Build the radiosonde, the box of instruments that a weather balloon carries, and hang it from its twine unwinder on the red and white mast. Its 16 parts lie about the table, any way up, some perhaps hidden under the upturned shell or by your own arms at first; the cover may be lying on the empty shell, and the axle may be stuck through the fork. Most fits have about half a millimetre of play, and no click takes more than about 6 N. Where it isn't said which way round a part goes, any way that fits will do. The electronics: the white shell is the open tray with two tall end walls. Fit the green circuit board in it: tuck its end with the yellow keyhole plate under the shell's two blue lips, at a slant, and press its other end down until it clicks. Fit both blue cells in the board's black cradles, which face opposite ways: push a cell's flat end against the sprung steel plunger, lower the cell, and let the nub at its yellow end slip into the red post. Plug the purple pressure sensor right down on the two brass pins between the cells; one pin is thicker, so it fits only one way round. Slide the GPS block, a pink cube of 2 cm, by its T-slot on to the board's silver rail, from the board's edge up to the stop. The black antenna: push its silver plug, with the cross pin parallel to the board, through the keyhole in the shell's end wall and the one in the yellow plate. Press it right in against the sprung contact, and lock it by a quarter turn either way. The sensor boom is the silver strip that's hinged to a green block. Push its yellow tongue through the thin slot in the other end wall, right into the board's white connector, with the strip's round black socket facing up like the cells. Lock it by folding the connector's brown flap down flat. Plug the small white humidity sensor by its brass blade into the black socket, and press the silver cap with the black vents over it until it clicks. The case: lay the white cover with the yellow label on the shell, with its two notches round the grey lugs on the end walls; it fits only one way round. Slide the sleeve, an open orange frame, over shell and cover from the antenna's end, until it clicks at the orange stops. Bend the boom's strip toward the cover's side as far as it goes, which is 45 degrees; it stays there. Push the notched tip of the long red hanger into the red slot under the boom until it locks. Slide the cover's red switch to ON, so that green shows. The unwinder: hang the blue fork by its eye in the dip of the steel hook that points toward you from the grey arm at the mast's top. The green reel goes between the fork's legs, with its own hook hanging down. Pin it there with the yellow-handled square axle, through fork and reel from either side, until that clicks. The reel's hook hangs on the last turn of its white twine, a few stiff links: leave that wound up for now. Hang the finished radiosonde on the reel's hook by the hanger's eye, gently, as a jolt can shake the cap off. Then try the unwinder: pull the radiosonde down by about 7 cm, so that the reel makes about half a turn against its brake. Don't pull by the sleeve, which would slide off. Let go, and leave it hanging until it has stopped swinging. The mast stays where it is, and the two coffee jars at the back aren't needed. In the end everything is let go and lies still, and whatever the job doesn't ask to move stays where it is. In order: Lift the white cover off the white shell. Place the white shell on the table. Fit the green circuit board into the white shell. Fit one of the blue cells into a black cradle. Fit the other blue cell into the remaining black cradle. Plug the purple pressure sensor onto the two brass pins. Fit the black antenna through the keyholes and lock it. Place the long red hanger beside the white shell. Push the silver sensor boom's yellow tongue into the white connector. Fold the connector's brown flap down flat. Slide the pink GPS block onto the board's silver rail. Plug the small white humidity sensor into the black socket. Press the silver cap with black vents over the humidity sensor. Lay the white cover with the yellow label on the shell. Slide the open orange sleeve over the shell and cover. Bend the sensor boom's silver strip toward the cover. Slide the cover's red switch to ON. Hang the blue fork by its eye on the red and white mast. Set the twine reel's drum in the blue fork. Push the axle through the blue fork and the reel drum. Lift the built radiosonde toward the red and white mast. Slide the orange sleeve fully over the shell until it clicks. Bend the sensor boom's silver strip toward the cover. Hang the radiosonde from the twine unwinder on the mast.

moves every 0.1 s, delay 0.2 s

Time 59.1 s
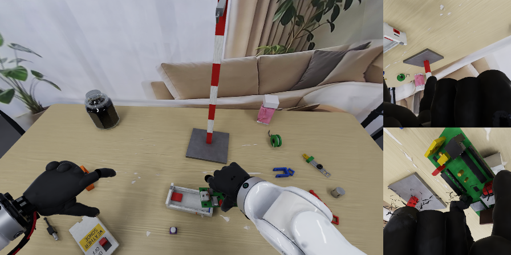C548 R520625301475596491519496402055e582591206 L439605296541591509525479595070e370518216

R470502509497513503490
R468500507498510504490
R472503505498507504490
R476507505498508503490
